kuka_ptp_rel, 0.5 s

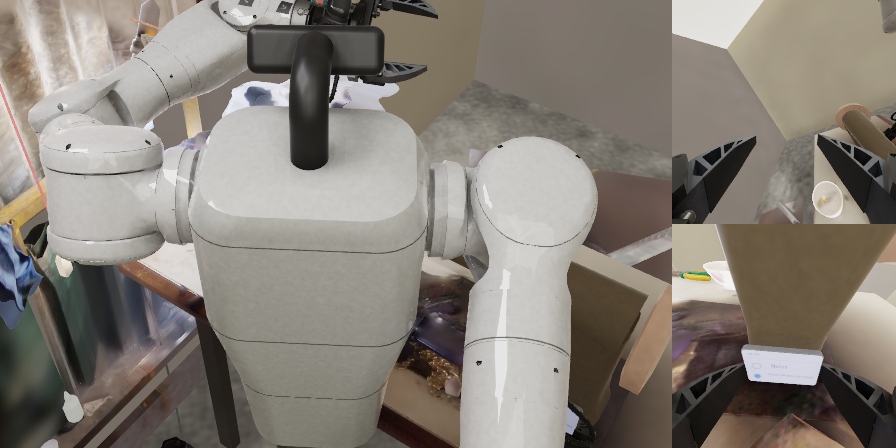R joints 16 96 -82 -112 12 -17 -14, 85 -331 24, 71 -44 -55, -48 -87 8, 83. L joints 29 -64 -28 -75 -47 -22 -59, 431 -123 430, -21 -98 2, -84 17 -52, 89. Camera -574 -55 1093, 69 4 -72, 6 -100 0

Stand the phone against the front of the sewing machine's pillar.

R: PTP_REL {A1 0.69, A2 0.00, A3 0.00, A4 0.73, A5 -0.07, A6 -0.59, A7 -0.06}
R: GRIP(67.5)
L: GRIP(89.8)
